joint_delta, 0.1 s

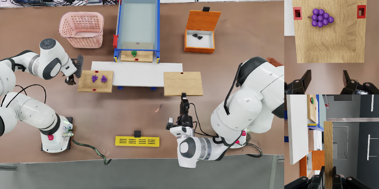R joints 81 9 41 -149 -60 73 73, 92 -215 257, 100 -5 0, 1 1 100, 17. L joints -27 -39 0 -175 0 137 68, 259 401 164, 2 -1 -100, -100 5 -2, 66. Camera -304 -4 1267, 38 1 -93, -2 -100 -1

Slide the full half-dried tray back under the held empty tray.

R500500500500500500500484 L499542499503499529497499
